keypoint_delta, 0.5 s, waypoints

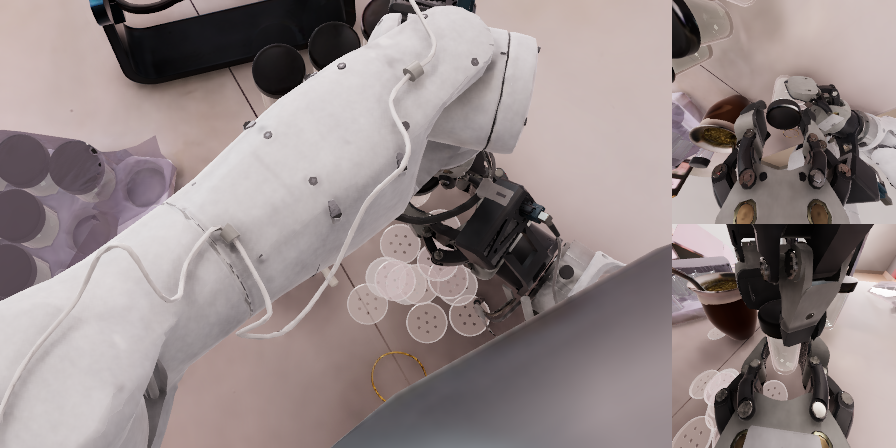R 69 930 189, -80 6 59, 59 0 81, 42. L 70 882 187, 0 100 -1, 98 0 -18, 45. Camera 978, 0 99 15, 100 0 0

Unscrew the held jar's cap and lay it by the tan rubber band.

R500500500509500512490500487 L455416431481500489522500513
